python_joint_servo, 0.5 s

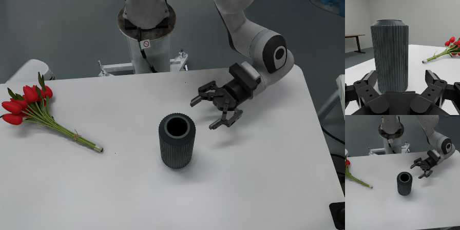R joints 15 47 32 -114 -91 70 113, 517 162 102, 52 -85 -8, -86 -52 -1, 85. Camera 921 53 873, -47 3 -88, 6 100 0
arm.servo_j([0.264, 0.821, 0.562, -1.990, -1.585, 1.224, 1.978])
arm.gripper.move(0.085)

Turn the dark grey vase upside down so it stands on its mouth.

arm.servo_j([0.325, 0.932, 0.503, -1.865, -1.643, 1.173, 1.947])
